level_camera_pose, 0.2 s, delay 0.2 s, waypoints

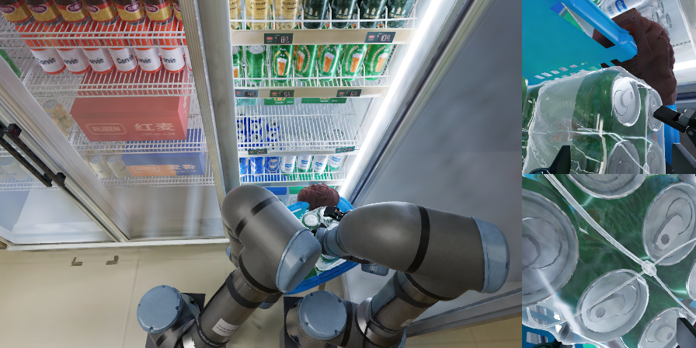R 299 1072 484, -30 87 39, -82 -45 36, 88. L 220 1055 429, 47 58 67, 53 -79 31, 87. Camera 984, 2 84 54, 100 -2 0
R575768371470587539418455536088 L555764357547558567553421531087

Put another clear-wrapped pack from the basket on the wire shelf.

R574768371470587539418455536088 L556764358547558567553421531087
